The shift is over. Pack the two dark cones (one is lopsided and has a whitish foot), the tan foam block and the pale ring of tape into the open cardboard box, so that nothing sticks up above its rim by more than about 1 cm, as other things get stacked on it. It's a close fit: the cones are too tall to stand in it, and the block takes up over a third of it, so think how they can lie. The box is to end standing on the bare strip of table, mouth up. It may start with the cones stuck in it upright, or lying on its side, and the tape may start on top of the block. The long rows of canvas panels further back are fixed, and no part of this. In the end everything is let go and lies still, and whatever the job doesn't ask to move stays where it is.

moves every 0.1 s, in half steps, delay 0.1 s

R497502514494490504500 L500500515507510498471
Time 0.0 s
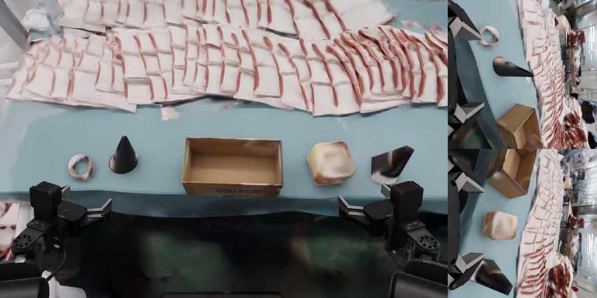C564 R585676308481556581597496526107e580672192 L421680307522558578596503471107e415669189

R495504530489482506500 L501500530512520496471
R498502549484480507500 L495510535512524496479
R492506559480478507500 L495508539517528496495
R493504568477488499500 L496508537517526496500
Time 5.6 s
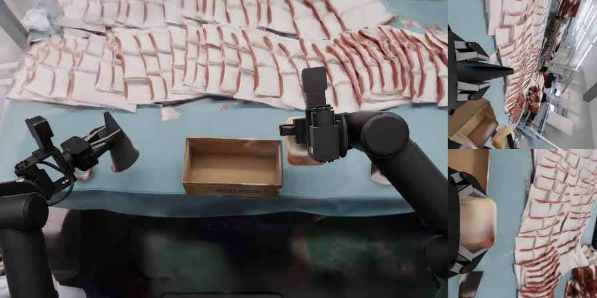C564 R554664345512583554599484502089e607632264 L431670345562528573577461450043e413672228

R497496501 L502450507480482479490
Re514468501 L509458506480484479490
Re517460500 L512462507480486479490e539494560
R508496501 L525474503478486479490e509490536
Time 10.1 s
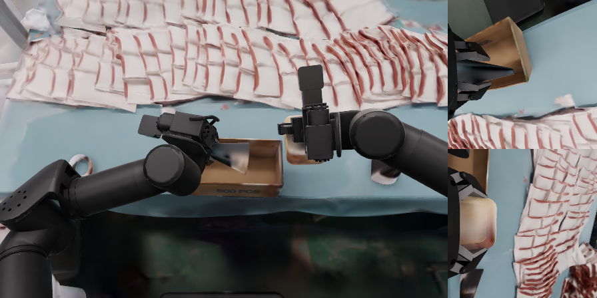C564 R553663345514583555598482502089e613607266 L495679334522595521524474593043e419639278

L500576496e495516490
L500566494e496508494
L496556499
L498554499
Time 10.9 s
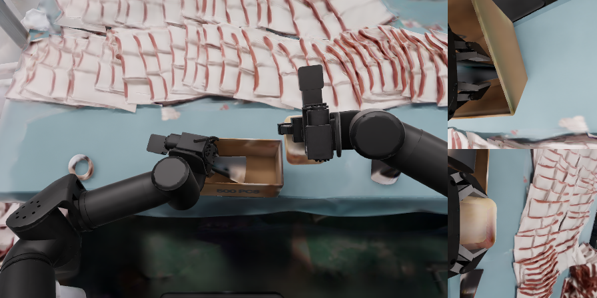C564 R553663345514583555598483502089e613607266 L494701334522595520523474594043e419646274

L501524496
L501520496
L501516498
L503514497
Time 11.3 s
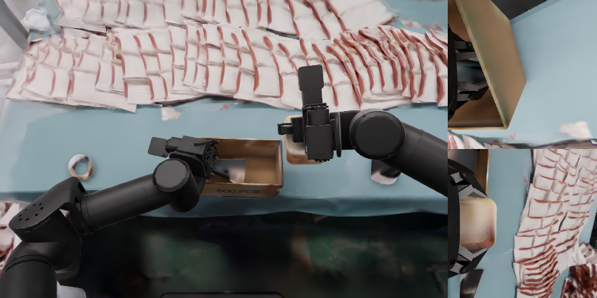C564 R553663345514583555598483502089e613607266 L494704334522595520523475594043e420647273

L503514497
L503514497
L501514498
L501510496500500500515
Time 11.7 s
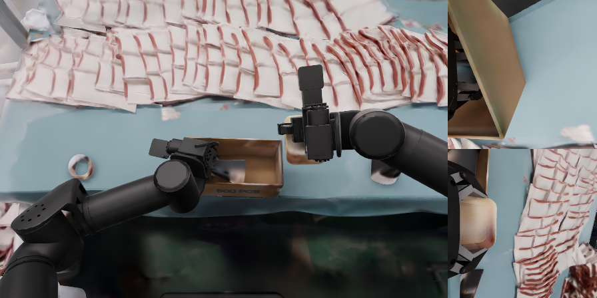C564 R553663345514583555598483502089e613607266 L494706334522595520523475594043e420648272

L501506496500500500515
L501504496498500499513
L501502496
hold
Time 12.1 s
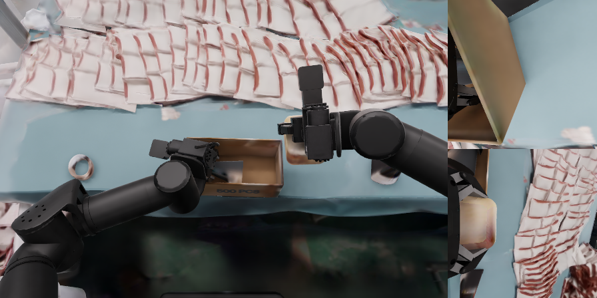C564 R553663345514583555598483502089e613607266 L494707334522595520523475594057e420648272

hold
hold
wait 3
R480502496 L495480496
R461502491501502498490 L490458492
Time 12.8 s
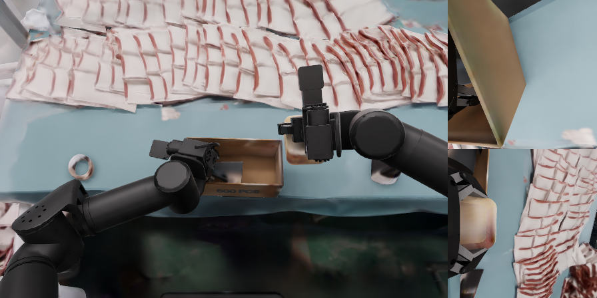C564 R553663345514583555598483502089e612607267 L494706333522596519523476594057e420648272

R438504482 L490442498504500501489
R429504478499502497490 L491440501503502503489
R435504481 L494446500502502505492
R438506482499500497490e464486531 L495440502503502508500
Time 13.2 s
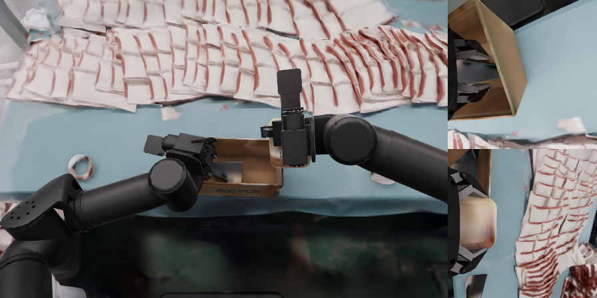C564 R542662342516582555598481499089e606608272 L493696331521596519524476594048e418643274

R444504484e462480532 L497430501502504512500
R444498484501502496490 L500424506504504512500e505424541
R459500488 L495424507506504513500e504416540
R468504489 L486420509505504515500
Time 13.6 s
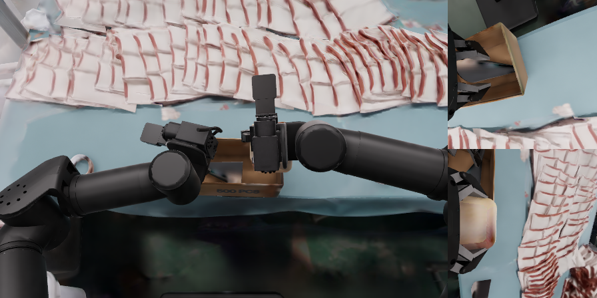C564 R530663339518582554598480497089e599606278 L492683331514597518528478594047e418633280

R479504494499500497490e477468515 L485428505503504514500
R487502495e482458512 L462456509504504517500
R497494501 L438484510504504517500e467446498
L428498508502502516500e458450492
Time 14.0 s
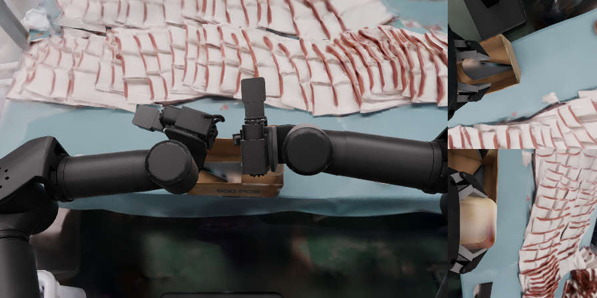C564 R527663338519582554598479497089e596602280 L486672331504598520533480592047e416621283

Re492470503 L430502509503502514500
Re490460503 L431514507501504513500
R501496503 L428520504501504513500
L429518506501502513500
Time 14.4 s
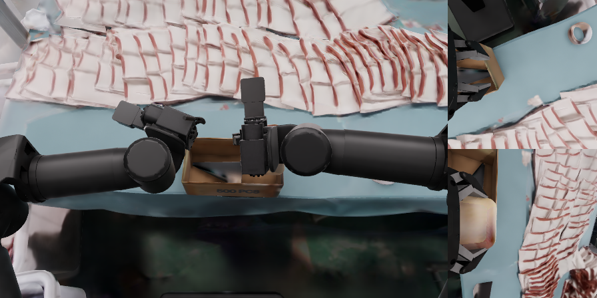C564 R527663338519582554598479497089e595598280 L472674333495598520537483591047e408615281

L429518506501502513500e465480480
Re488456502 L429518506502502512500e465478480
Re487448501 L427518506502502512500
R505494504 L428520504499502513500
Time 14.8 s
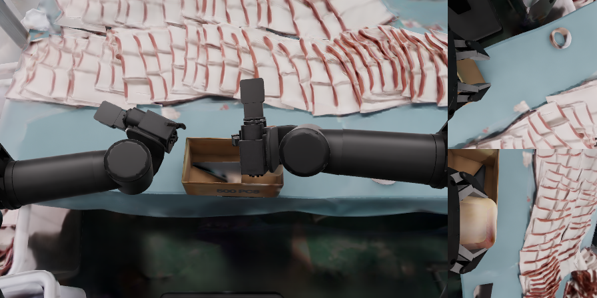C564 R526664338518582554598480498089e594595280 L458679334487597521540486590047e401613276

L429520504499502513500
L428518508501502513500
Re487460499 L426518507501502513500
Re486456499 L427520506502502512500
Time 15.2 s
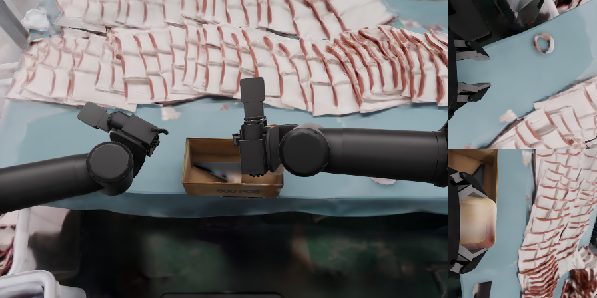C564 R526664338519582554598479498089e593592280 L443683335478595522544490589047e395612272

R504494501 L427520506502502512500
L427520506501502513500e479484481
L427518506501502513500e483484483
Re486468499 L425516505501502513500
